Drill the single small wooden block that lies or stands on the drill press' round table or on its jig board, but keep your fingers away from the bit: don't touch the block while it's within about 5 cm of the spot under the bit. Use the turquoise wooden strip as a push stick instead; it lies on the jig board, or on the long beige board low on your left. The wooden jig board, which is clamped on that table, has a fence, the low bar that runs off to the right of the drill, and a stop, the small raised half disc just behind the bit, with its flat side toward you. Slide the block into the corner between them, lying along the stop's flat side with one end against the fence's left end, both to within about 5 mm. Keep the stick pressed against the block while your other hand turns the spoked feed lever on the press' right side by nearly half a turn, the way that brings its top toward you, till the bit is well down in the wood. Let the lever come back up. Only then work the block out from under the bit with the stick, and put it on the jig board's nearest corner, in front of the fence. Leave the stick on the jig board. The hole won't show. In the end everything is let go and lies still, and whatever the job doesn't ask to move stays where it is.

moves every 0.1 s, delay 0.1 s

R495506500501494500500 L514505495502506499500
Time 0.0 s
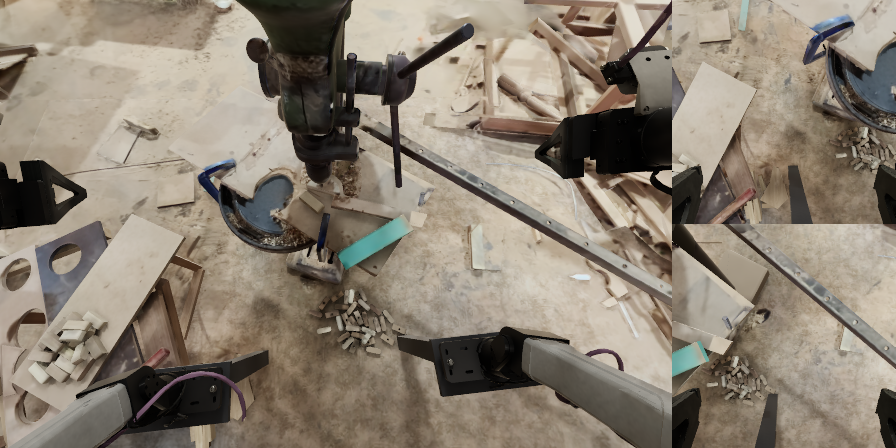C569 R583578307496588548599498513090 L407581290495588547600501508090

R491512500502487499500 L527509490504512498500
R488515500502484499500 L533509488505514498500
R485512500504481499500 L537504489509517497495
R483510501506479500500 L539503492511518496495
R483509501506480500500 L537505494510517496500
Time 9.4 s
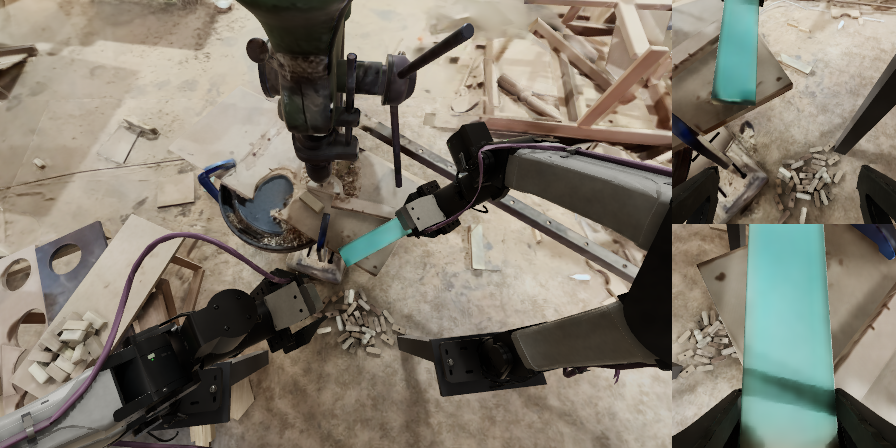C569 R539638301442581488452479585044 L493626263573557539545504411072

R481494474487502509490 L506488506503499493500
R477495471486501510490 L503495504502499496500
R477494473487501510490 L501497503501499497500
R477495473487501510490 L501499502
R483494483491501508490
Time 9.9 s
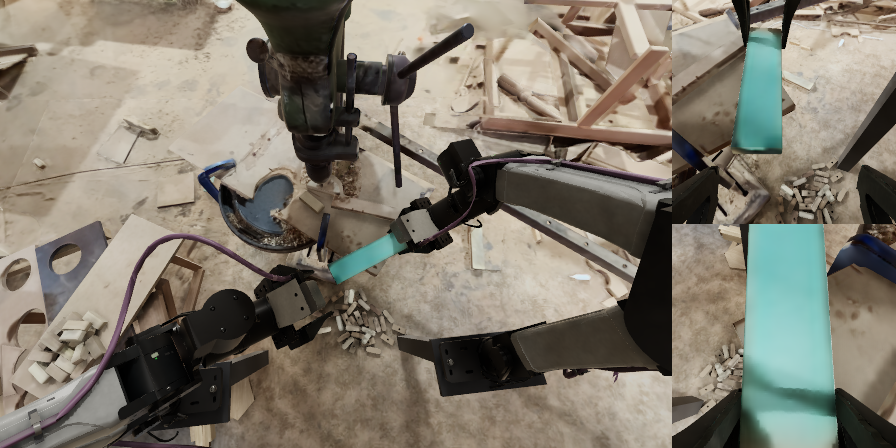C569 R533638290436573476453488588044 L495623265576551541546504411072

R485493488492501507490 L499502500
R487494490493501506490 L499503500
R487497487493501505490 L499502500
R488498487493501504490
R490498490494501504490
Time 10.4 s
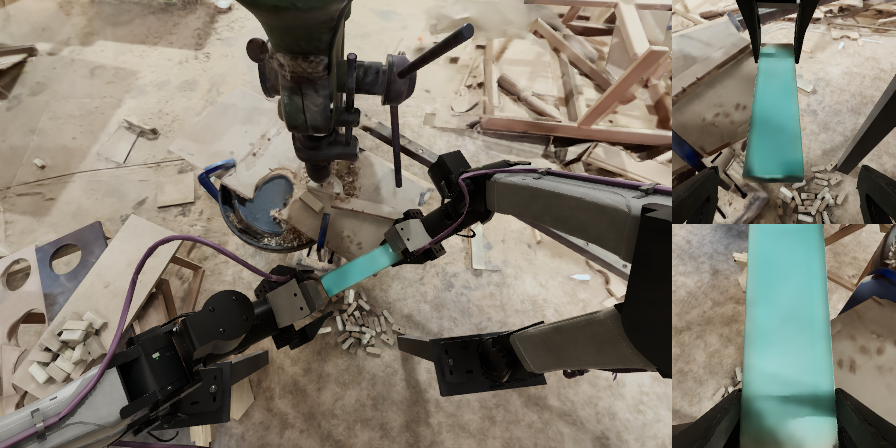C569 R530638285433568470453493588043 L495623265576550541546504411072

R490496493495501504490
R491497493495501504490
R490497492494500504490
R491497492494500504490
R493497495495501503490
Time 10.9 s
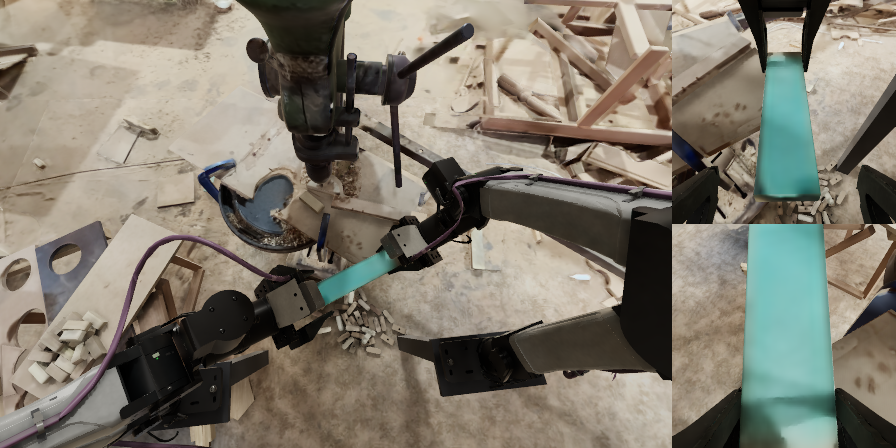C569 R528639281432565466453496588043 L495623265576550541546504411072

R495498497496501503490
R495498498497501502490
R495498499497501502490
R496498498497501502490
R496498498497501502490
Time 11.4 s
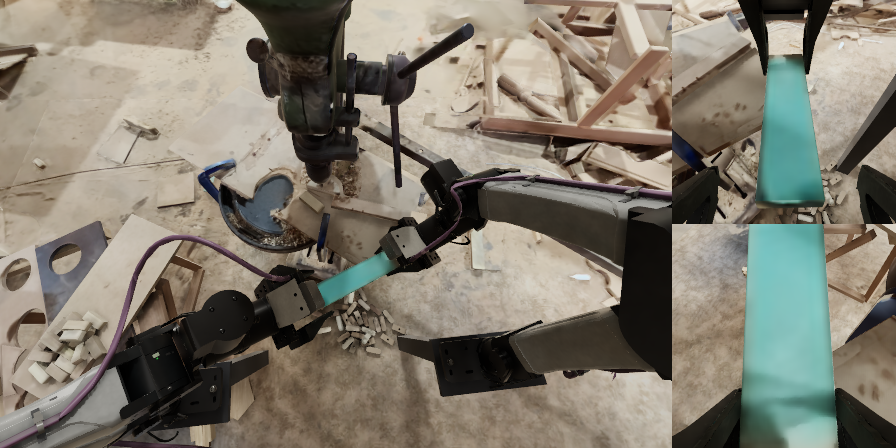C569 R527639280431563465453497588043 L495623265576550541546504411072

R497498499497501502490
R497499499
hold
hold
hold
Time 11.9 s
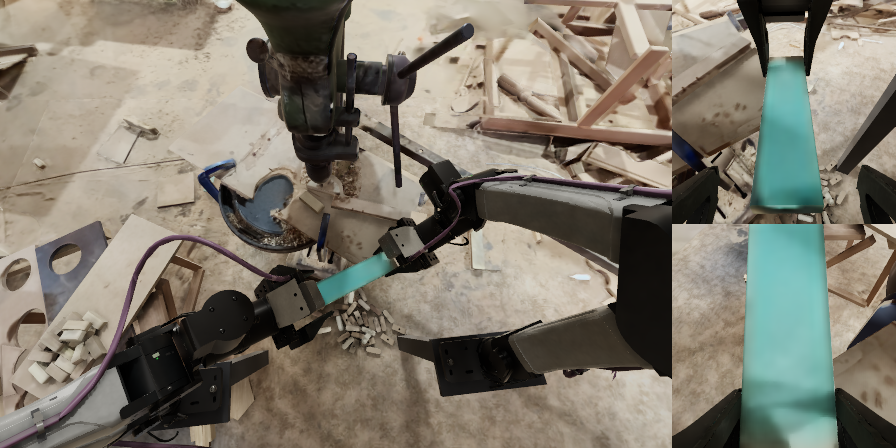C569 R526638280429561464454499589043 L495623265576550541546504411072

hold
hold
L504508502498500503500
L508514504496500506500
L510515505495500506500
L513506506497500504500
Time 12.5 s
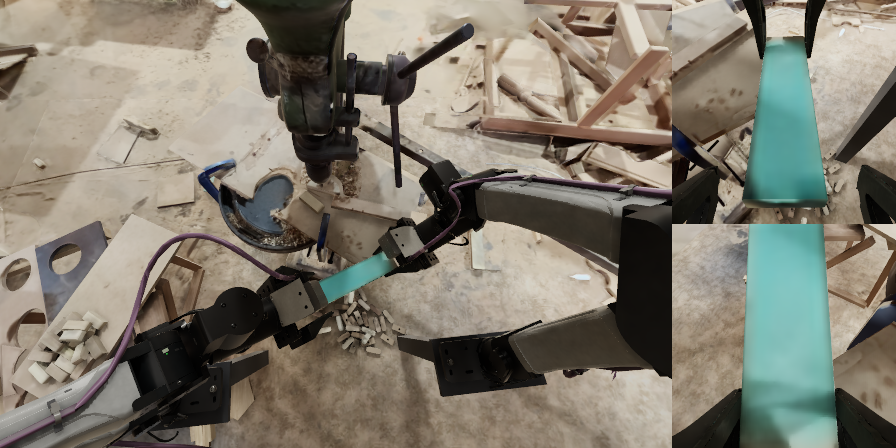C569 R526638280429561464454499589043 L495627265574555540546503411072

L512497506
L511497505499500500500
L509498505499500500500
L510499505499500501500
L511499505
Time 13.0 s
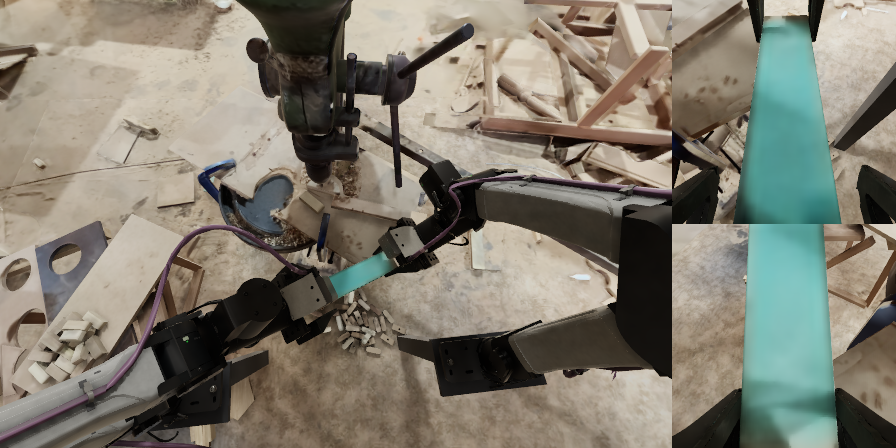C569 R526638280429561464454499589043 L497632266570561537546502411072

L511499505499500501500
L509498504
L508494504501500499479
L507493503501500498479
L506493503501500498490
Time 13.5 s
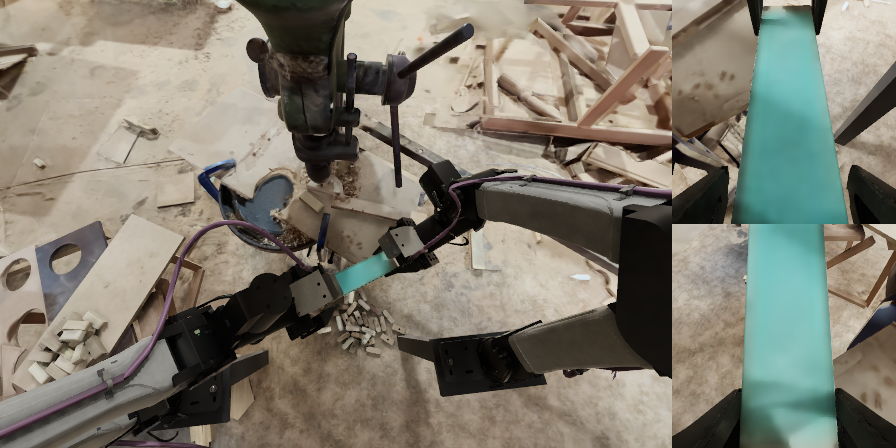C569 R526638280429561464454499589043 L498634267568564536546501411062

L506493503
L506493503
L506493502
L504495502501500499483
L503497501501500499483
